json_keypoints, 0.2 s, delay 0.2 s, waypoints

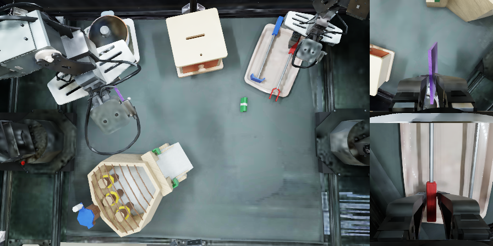R 299 -314 40, -13 6 -99, 39 92 1, 14. L 125 179 249, 0 0 -100, -52 86 0, 5. Camera -1 5 702, 9 3 -100, 0 -100 -3
{"right": {"points": [314.8, -322.1, 159.0, 292.0, -330.3, 40.2, 305.3, -298.5, 40.5]}, "left": {"points": [125.5, 179.1, 369.5, 118.8, 189.7, 249.5, 131.8, 168.2, 249.5]}}

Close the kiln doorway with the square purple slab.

{"right": {"points": [313.3, -325.0, 137.3, 292.6, -326.9, 18.7, 300.3, -308.4, 18.8]}, "left": {"points": [125.5, 179.2, 369.5, 120.2, 187.6, 249.5, 130.5, 170.5, 249.5]}}
